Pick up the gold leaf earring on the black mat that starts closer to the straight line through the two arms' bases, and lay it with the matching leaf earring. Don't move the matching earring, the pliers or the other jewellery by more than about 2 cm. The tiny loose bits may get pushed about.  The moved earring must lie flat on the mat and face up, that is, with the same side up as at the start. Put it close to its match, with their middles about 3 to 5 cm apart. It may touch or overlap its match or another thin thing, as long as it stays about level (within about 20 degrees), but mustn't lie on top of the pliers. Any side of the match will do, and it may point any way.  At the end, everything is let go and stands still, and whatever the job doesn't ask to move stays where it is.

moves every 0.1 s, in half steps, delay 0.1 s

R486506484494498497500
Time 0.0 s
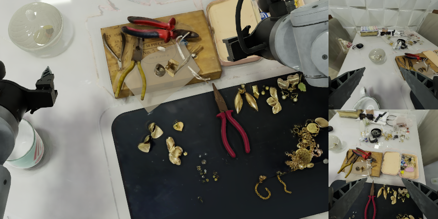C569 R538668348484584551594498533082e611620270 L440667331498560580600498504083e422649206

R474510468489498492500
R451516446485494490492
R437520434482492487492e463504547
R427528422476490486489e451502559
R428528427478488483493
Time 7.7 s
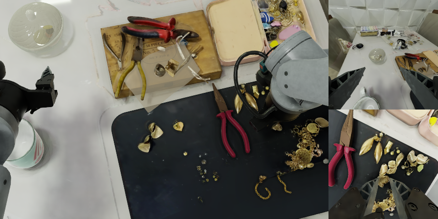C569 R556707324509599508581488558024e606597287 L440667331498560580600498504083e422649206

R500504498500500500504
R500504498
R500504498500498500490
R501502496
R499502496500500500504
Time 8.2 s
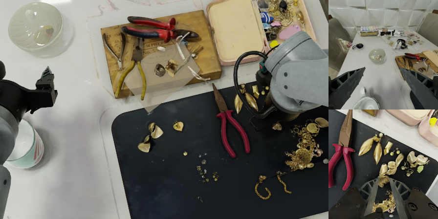C569 R556707324509599508580488558024e606597287 L440667331498560580600498504083e422649206

hold
R500500498500500500490
R500498502500500500514
R501498506502498500512
R501486506502500500507
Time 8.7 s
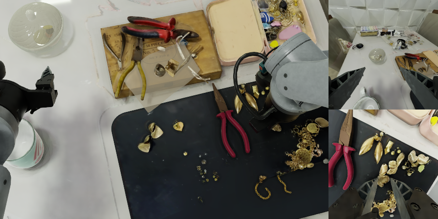C569 R556707324509599508580488559035e606596287 L440667331498560580600498504083e422649206

R501472504
R499444504502500500521e511464494
R497422506502500500521e516454488
R499412510502500500529
R499414510504500503519
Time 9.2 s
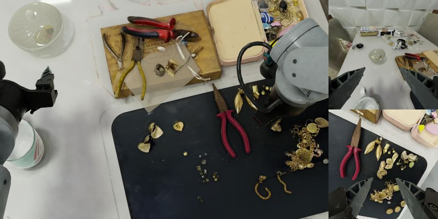C569 R557693323510599507580488558064e609590285 L440667331498560580600498504083e422649206

R499448510504500503509
R499480508
R502496502
hold
hold
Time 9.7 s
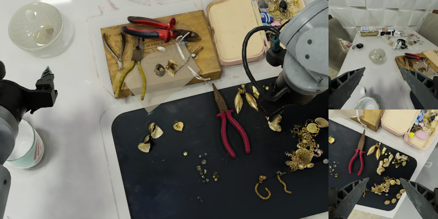C569 R557687324509599508580488558073e611587283 L440667331498560580600498504083e422649206

hold
hold
hold
hold
hold
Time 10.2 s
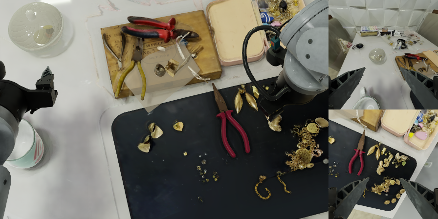C569 R557687325509599508580488558073e611587282 L440667331498560580600498504083e422649206

hold
hold
hold
hold
hold
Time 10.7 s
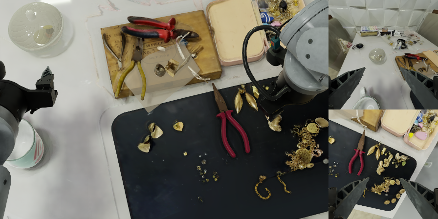C569 R557687325509599508580488558073e611587282 L440667331498560580600498504083e422649206

done
